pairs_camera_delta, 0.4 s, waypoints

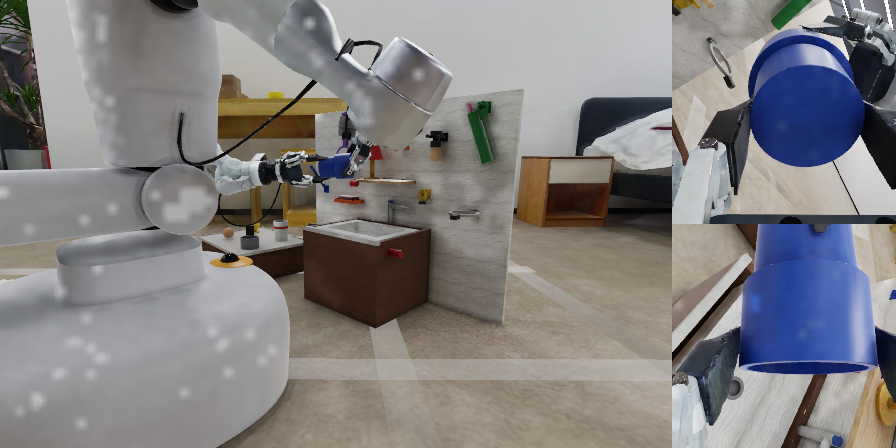R 25 -155 986, -44 47 76, 12 -81 57, 68. L -23 -153 994, 97 -4 -26, -19 -77 -61, 56. Camera 448, 0 -98 -18

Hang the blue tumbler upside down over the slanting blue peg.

R: position x=+0 y=+0 z=-1 grip=+14 | L: position x=+0 y=+0 z=+1 rotation rx=+0.0 ry=-0.3 rz=+0.0 grip=-17
